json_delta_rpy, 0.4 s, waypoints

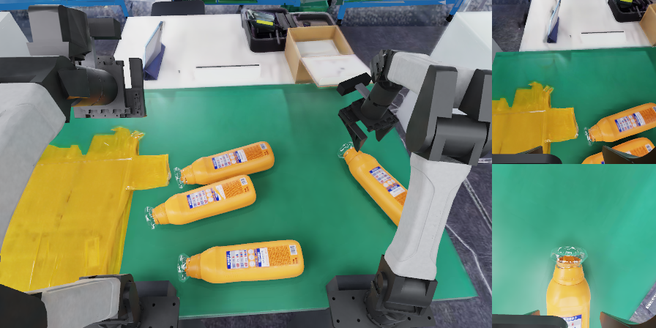R 415 -340 118, 12 1 -99, 43 -90 4, 74. L 333 252 326, 75 -1 -66, -1 -100 1, 74. Camera -92 30 736, 58 -3 -81, -3 -100 1

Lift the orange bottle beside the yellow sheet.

{"right": {"position": {"x": 4.2, "y": 5.8, "z": -20.7}, "rotation": {"roll": 1.3, "pitch": 1.4, "yaw": 0.7}}, "left": {"position": {"x": 0.0, "y": 0.0, "z": -0.1}}}
